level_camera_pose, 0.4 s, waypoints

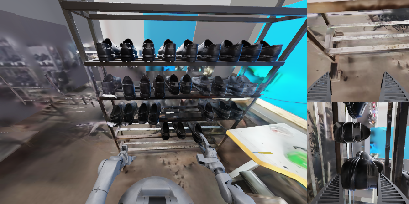R 396 661 450, 5 17 98, 0 -99 17, 84. L -209 840 394, 0 86 52, 100 1 -1, 119. Base. Camera 559, 0 54 84, 100 -1 0
R599665362505517598500401517084 L448710348500586552600501499119 B500500500

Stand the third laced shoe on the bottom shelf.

R600669370504517599500401517044
